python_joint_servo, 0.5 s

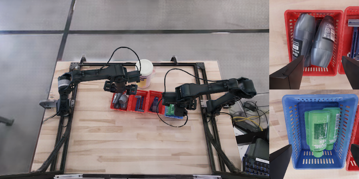R joints 0 82 58 -68 5 -80, 19 -237 110, 9 -2 -100, 17 98 0, 79. L joints 14 115 103 -78 0 -67, 85 92 140, 0 0 -100, -15 -99 0, 49. Camera -302 3 1050, 41 1 -91, 0 -100 -1
right.servo_j([0.008, 1.436, 1.019, -1.184, 0.089, -1.393])
right.gripper.move(0.079)
left.servo_j([0.242, 2.007, 1.790, -1.368, -0.005, -1.177])
left.gripper.move(0.049)

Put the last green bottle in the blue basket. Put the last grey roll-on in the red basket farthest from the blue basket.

right.servo_j([0.010, 1.418, 1.098, -1.275, 0.089, -1.391])
left.servo_j([0.242, 2.008, 1.831, -1.406, -0.005, -1.177])
left.gripper.move(0.079)
